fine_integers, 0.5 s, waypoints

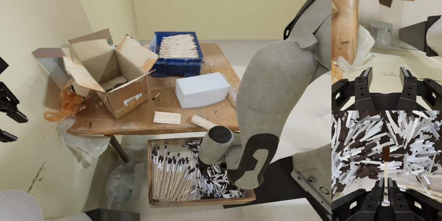R 150 -76 -156, -4 0 -100, -92 40 3, 6. L 246 471 287, 0 0 -100, -100 6 0, 46. Camera -5 150 561, 61 -15 -78, -23 -97 0
14971,-7634,-15614,17041,-26014,-303,581,24570,47063,28708,21517,-22850,17,4569

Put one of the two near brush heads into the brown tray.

15667,-7612,-18666,17069,-26361,-236,2,24572,47085,28680,21532,-22856,-2,4586
